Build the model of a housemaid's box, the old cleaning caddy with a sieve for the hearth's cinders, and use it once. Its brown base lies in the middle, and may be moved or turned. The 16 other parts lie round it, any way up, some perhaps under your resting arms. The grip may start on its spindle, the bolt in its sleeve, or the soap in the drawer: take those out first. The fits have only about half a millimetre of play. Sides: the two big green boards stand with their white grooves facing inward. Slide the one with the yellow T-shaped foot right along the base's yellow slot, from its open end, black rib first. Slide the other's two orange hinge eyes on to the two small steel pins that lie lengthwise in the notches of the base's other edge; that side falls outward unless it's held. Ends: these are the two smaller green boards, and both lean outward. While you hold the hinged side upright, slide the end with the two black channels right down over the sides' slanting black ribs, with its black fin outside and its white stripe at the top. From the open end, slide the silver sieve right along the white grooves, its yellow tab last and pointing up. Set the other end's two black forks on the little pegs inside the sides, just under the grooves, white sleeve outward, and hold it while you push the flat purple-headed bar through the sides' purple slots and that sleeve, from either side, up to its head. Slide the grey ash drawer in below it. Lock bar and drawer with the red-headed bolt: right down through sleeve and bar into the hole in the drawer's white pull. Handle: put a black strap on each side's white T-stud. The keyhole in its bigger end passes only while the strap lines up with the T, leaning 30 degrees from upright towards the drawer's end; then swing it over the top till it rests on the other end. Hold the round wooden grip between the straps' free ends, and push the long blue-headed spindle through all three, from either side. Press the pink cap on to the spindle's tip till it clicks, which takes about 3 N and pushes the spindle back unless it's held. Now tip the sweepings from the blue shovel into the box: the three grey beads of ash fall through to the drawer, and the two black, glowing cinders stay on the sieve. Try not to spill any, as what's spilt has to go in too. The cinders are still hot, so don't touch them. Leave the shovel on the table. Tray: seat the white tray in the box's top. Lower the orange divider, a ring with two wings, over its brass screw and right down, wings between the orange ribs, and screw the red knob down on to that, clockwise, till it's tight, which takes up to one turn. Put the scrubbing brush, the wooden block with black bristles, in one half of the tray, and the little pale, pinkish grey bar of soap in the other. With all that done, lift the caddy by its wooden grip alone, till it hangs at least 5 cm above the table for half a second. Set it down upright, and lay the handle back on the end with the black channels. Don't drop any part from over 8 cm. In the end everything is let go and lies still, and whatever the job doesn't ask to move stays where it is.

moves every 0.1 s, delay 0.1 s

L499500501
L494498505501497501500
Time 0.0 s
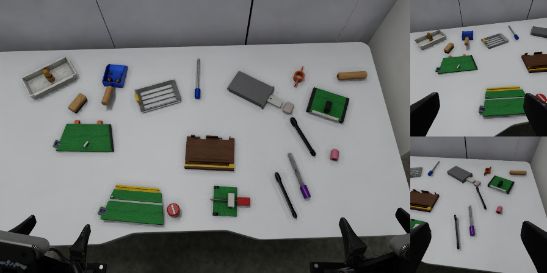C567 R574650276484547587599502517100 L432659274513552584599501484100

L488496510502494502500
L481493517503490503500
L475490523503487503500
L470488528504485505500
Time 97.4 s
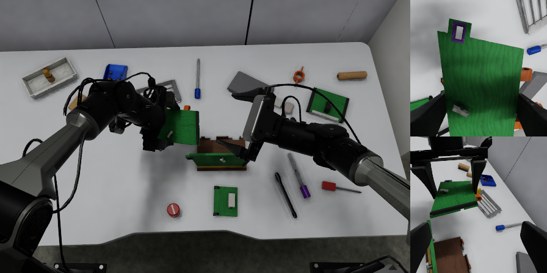C567 R511662330419541541531471590099 L481681335539590520517471594080

R491499483502491500500 L518476492503503494490
R492499485502492500500 L515477493503503495490
R493499486501493500500 L513478494503503495490
R493499487501493500500 L513478494503503495490
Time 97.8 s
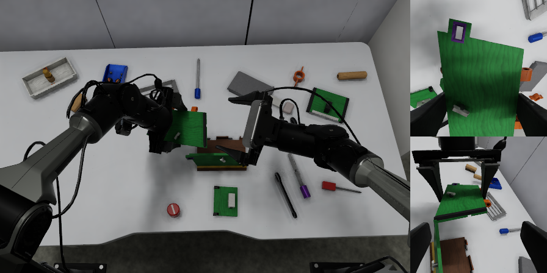C567 R510663327417542537525468591099 L485679333542588520518470594080

R493499487501493500500 L513478494503503495490
R493498487501493500500 L513477494504503495490
R493498488501494501500 L512478495504502496490
R494498489500495501500 L509479496504502496490
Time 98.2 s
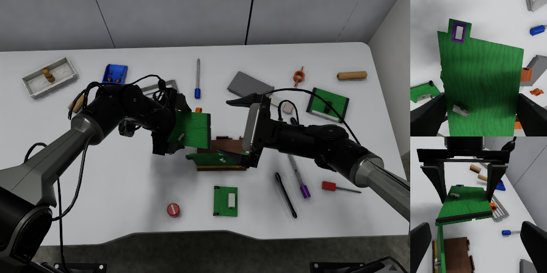C567 R510663326416543534521467592099 L488677332545587519518470594080

R495498491500496501500 L507481498503502497490
R495498492500497501500 L505482499503502497490
R495498492500497502500 L505482498503501497490
R495498492500497502500 L504483498503502497490
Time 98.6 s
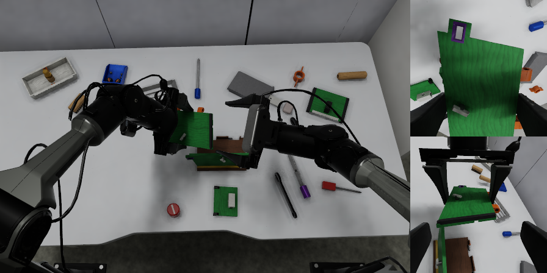C567 R509663325416543533519466592099 L489677332545587520518469593080

R495498493499497502500 L504483498503502497490
R495497493499497502500 L504483498503502497490
R495497493499497502500 L504483498503501497490
R496497494499498502500 L504483498503501497490
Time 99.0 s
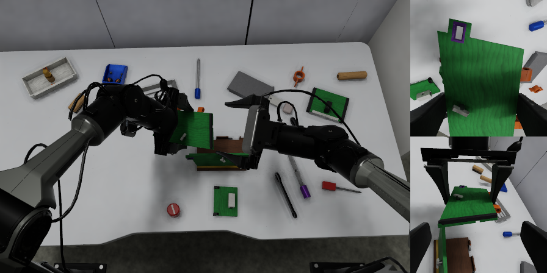C567 R509663325416543533519466592099 L489676332546587520518469593080

R496497494 L503486498502501498490
R496497494500498502500 L503489498
R496497494500498502500 L503490498
R496497494499498502500 L503490498
R496498494499498502500 L503489498502502499490
R496498494499498502500 L503489498502502499490
R496498494499498502500 L503490498
R496498494499498502500 L503490498
R496498494499498502500 L503490498
R496498494 L503490498
R496498494499498502500 L503490498
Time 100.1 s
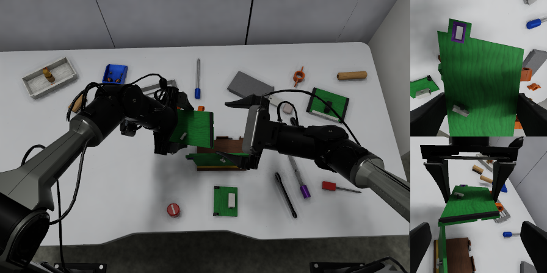C567 R509663325416543533519465592099 L489675331546586521518468593080

R496498494499498502500 L502491498
R496498494 L501494499
R497498496 L500497499
R498498498
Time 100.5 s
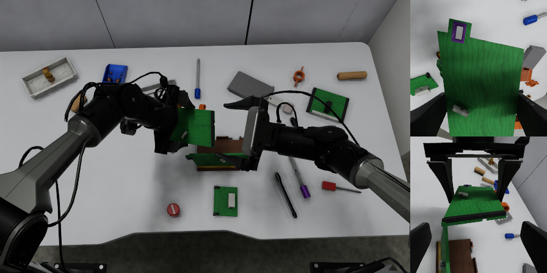C567 R509663324415542532518466592099 L490673331547585522518466592080

R499499499
hold
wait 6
R492503503
R486506506
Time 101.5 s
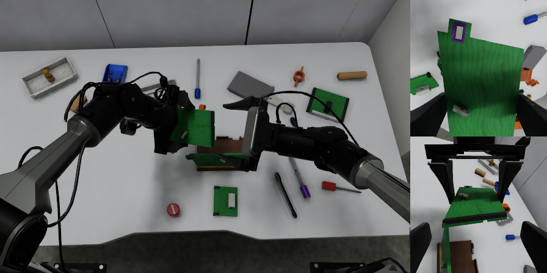C567 R508662323414541531518467593099 L490672331547585521519467592080

R484509509
R486510511
R489509511
R491508510
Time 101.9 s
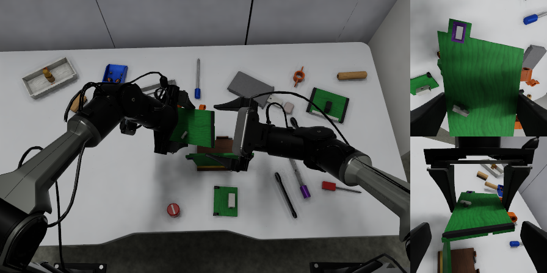C567 R503664324414540530517468593099 L490672331547585521519467592080

R492508510500501499500
R495506508
R495506508
R494506507
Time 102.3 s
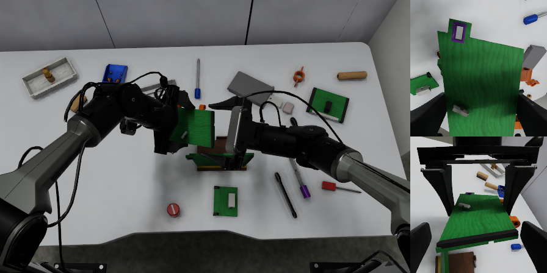C567 R500665325413540530517468593099 L490672331547585521519467592080

R493507508
R496506508
R498505507
R500504506
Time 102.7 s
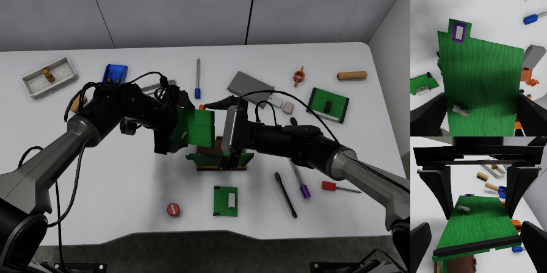C567 R499666326413540530517468593099 L490672331547585521519467592080

R500504505
R500504505
R500504505
R501504505
R501504505
R501503505
R500503504
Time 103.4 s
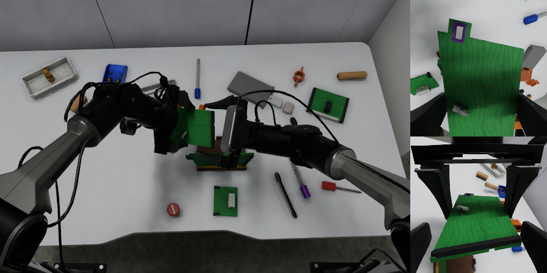C567 R498666326414541530517468593099 L490672331547585521519466592080

R500502504
R501503504
R501502503
R501502503
R501503503
R501503503
R501502503
R501502503
R501503503
R501503503500501499460
R501502503500501499460
R500503503500501499460
R500503502500501499460
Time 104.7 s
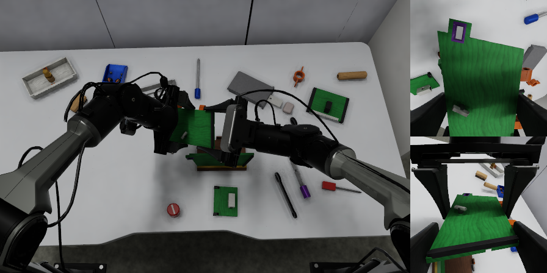C567 R498666326414540531518468593080 L490672331547586521519467592080

R500503502500501499460
R501503502500500499460
R501503502
R501503502
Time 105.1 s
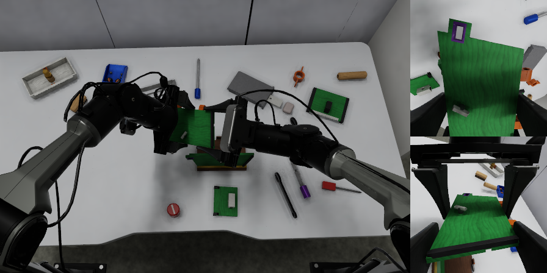C567 R498666326414540531518467593080 L490672331547586521519467592080

R501503502
R501503502
R501503502
R500503502
R500502501
R500502500
R501503500
R501503500
R501502500
R500502500
R500503500
R500502500
R501502500
R501503500 L501500500500500500514
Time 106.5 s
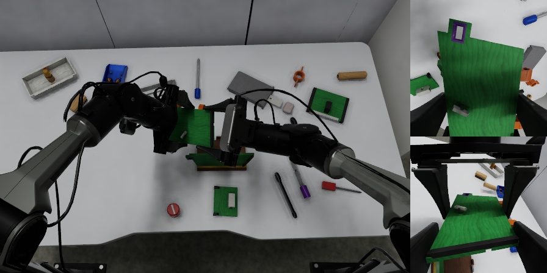C567 R498666327414540531518467593080 L490672331547585521519466592080

R501502500 L501500500500500500514
R500502500 L501500499500500500512
hold
L498501501
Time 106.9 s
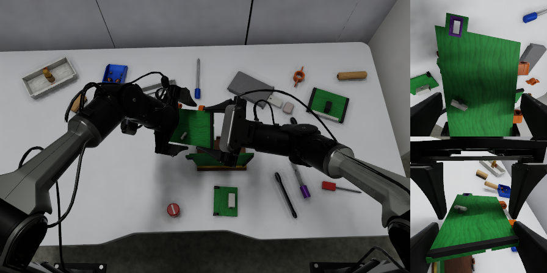C567 R498667327414541530517468593080 L491672331548585522519466592092

L497501501
R501499501 L497501501
L497501501
L497501501
L492493499
L486485497
L483479494
L481477493
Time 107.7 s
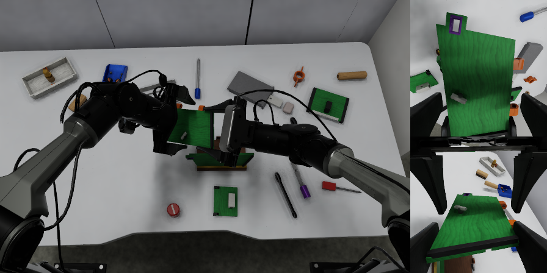C567 R498667327414541530517468593080 L489669331548584523519465592093

L485485494
L490494496
L493501499
L494503500
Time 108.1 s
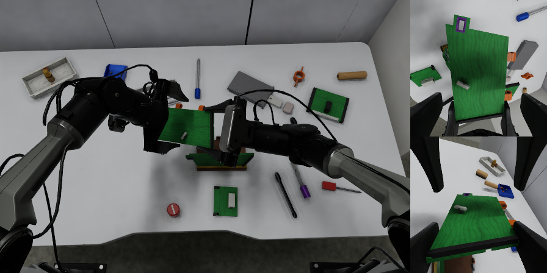C567 R498667327414541530517468593080 L487663329549584522519465592093

L494503500
L495503500
L495503500
L496502500
L497502500
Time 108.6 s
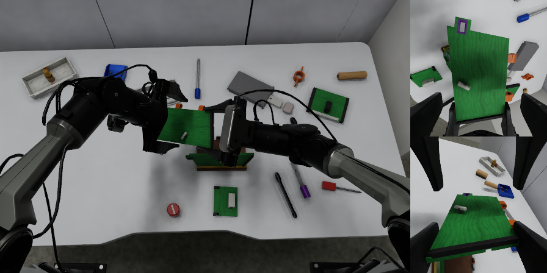C567 R498667327414541530517468593080 L486663329549585522519465592093

L497502500
L497502500
L497502500
L497502500
L497502500
L498502500
L499502500
hold
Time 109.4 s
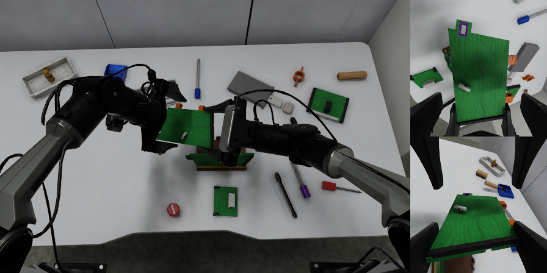C567 R498667327414541530517468593080 L485663329548585522519466592093

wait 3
R506500501494504503490 L492504508506502505460
R511501503487508506490 L485506517512504509460
R514503504482510508490 L479507523517505512460
R515503503479511509490 L477506526520507513471
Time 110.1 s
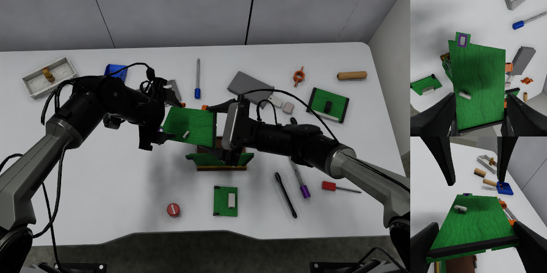C567 R500668328415541532523474594080 L483664332544586526523461589053

R514503502479510510490 L478505525520508514484
R513503500479510510490 L479502524520508514495
R513504499480509510490 L480498523520509514500
R513503499480509510490 L481497522519509514500
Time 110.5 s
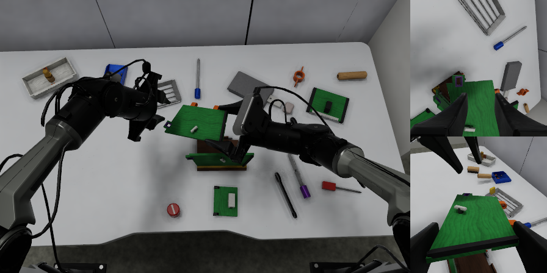C567 R505669330415540535538499593080 L476666340534585540536449578031

R513503499480509510490 L482495522519510515500
R513503499480509510490 L483494521519511515500
R512503498480509510490 L484492520519512515500
R512503498480509510490 L486491519518512515500
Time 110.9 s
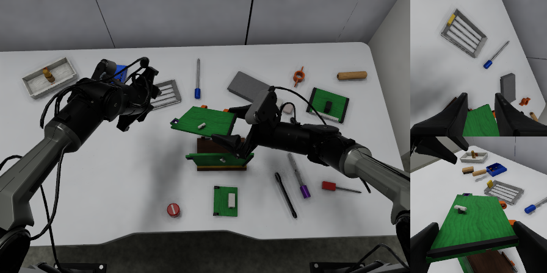C567 R510670331416539538549524584080 L470665346525581553552442563031

R512503497480508510490 L488489518518512515500
R512503497480508510490 L489489517518512515500
R512503496480508510490 L491488516518513515500
R512503496480509510490 L493487515517513515500
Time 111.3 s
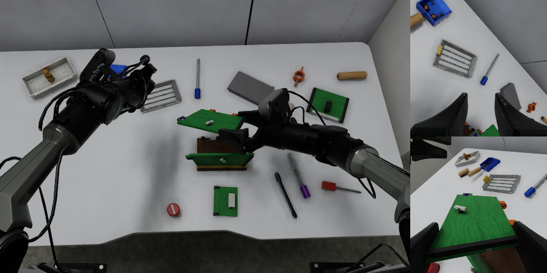C567 R515671331417539539555547570080 L466662352520574564569443545031

R508502496487505507490 L495486514517514515500
R503501496493502504490 L496486513516514515500
R500500496498499502490 L498486511516514515500
R499500496 L499486510516515515500
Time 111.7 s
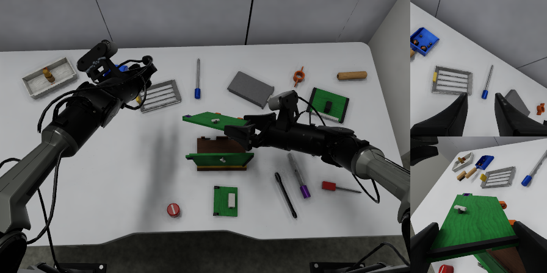C567 R517671331417538541556559558080 L464659357518566573582449525031

R499500496 L501485509516515515500
R499500496 L502485508516515515500
R499500496 L504486506515515515500
R499500496 L506486505515516515500
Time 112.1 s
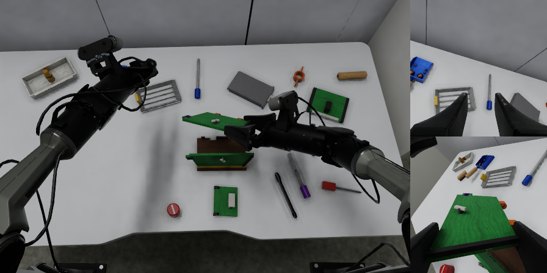C567 R517671331417538541556560558080 L463655360520557580592461505031

R499500497 L507487503514516515500
R499500497 L508487502514516515500
L510488500514517515500
L511489499514517515500
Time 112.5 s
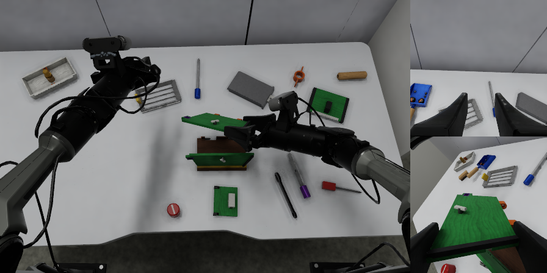C567 R517671331416538540555560558080 L465651362525549584596478485031

L512490498513517515500
L513490497513517515500
L514491495513517515500
L515492493512518514500
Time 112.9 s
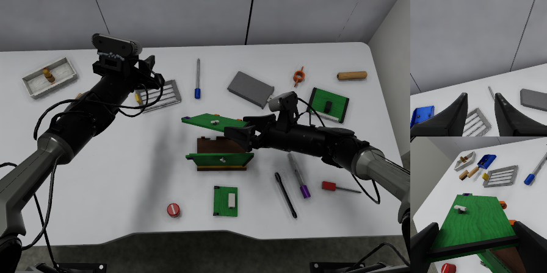C567 R517671330416538540555560558080 L468649362532543585594497466031

L516494491512518514500
L516495490512518514500
L516496489511518514500
L516497488511518514500
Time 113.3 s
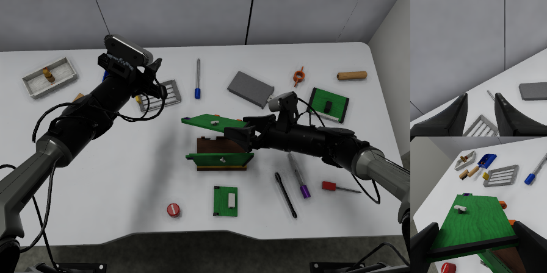C567 R517671330416538539555560558080 L472647360541538583585517450031

L517499486511518514500
L517501484510519514500
L517502483510519514500
L517503482510519513500
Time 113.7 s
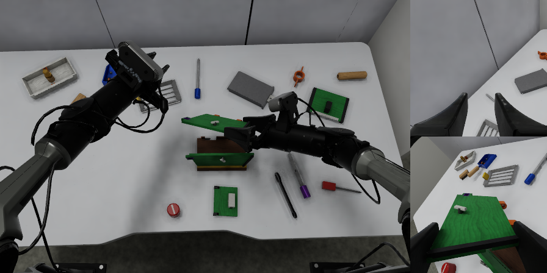C567 R517671330416538539555560558080 L477647357551537578569536438031

L517505480509519513500
L516506479509519513500
L515507478508520513500
L515508477508520513500
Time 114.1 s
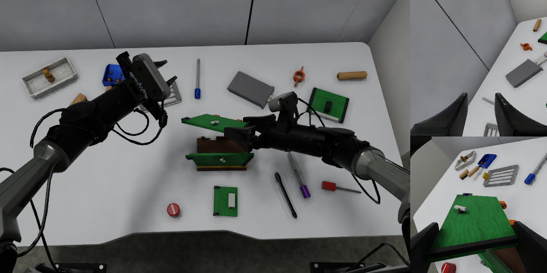C567 R517671330416538539555560558080 L482649352560538571549552430031

L513510475508520513500
L513512473508520513500
L511517472507521512500
L511521471506521512500
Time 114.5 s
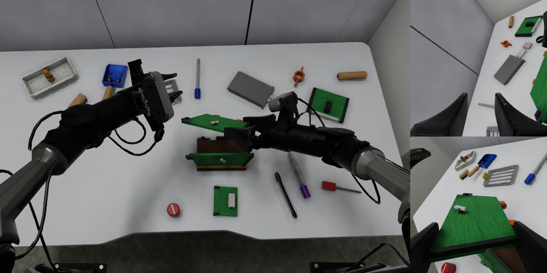C567 R517671330416538539555560558080 L486652345568542560525564427031

L510530474505519510500
L510536477504517508500
L509536482502513505500
L505534489500507502500
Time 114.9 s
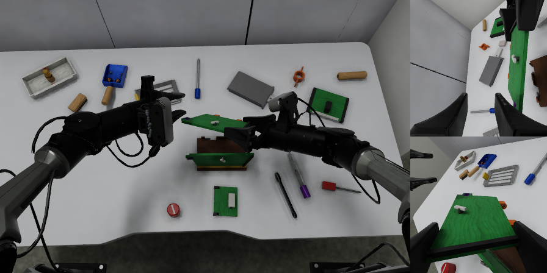C567 R517671330416538539555560558080 L489662337574548547499571430031

L503528494499503500500
L501524496
L501520497
L501516497
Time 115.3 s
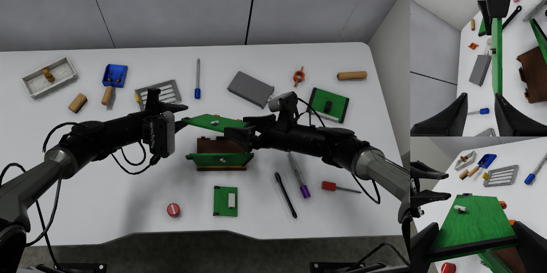C567 R517671330416538539555560558080 L489670336574549546496571430031

L501513498
L501512497499499498500
L500511497
L501511497
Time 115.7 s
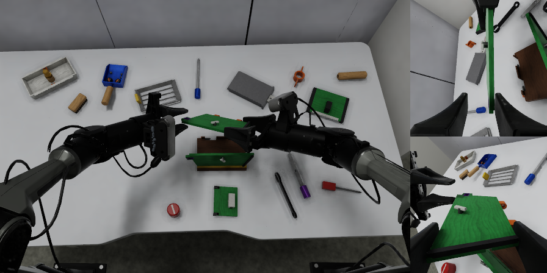C567 R517671330416538539555560558080 L488673336574549546496572430031

L502511497
L502508497
L502505496
L502503496
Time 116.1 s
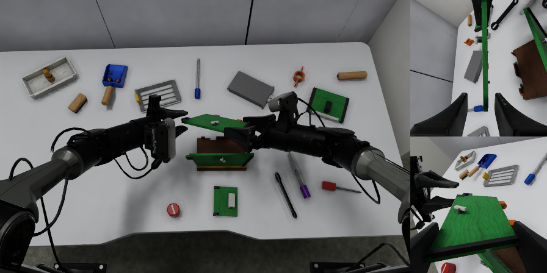C567 R517671330416538539555560558080 L488676337574549547497572430031

L502503496
L502502496
L502502496
L502502496
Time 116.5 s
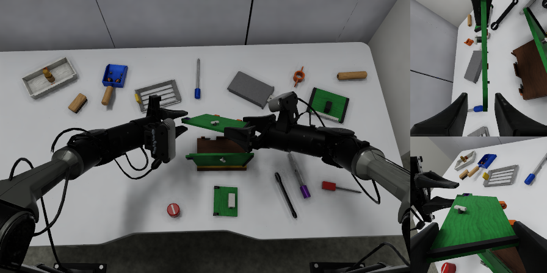C567 R517671330416538539555560558080 L488676337574549547497572431031

L502502496
L502502496
L502502497
L501501499
hold
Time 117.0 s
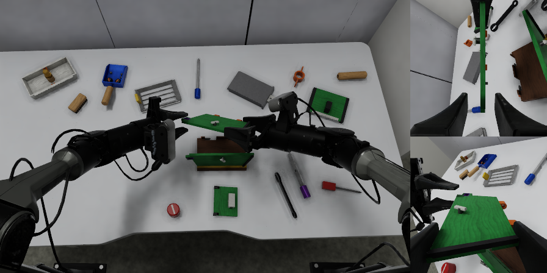C567 R517671330416538539555560558080 L488676336575548546498571430031

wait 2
L508504503
L513507506
L515508508
L512502508
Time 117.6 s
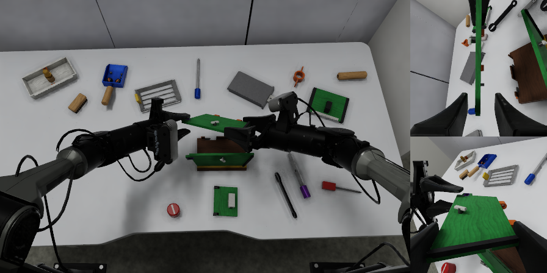C567 R517671330416538539555560558080 L490679336575549545498570428031

L510501508
L509501508
L509501508
L508501508
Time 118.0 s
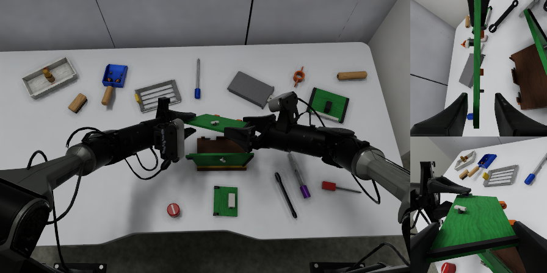C567 R517671330416538539555560558080 L493681338575548545498570428031

L508501507
L508501507
L509500507
L506499506
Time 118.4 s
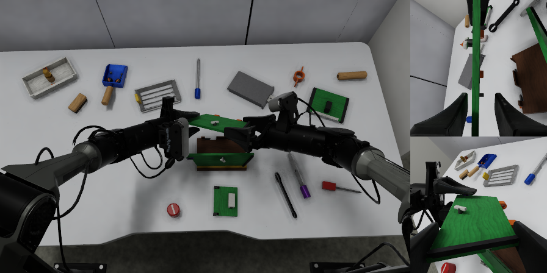C567 R517671330416538539555560558080 L495682339575548545498570428031

L504498505
L502497504
L502497504
L502497504
L502497503
L502497503
L502497503
L502497503
L502497503
L502497503
L502497503
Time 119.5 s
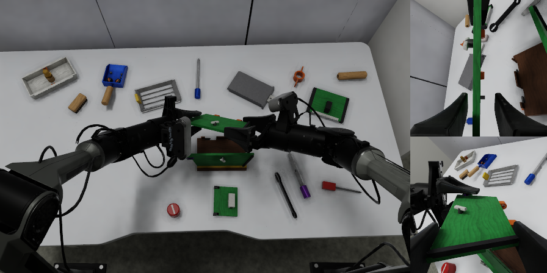C567 R517671330416538539555560558080 L496682340575548545498570429031

L501498502
hold
hold
hold
L500500500500500501469
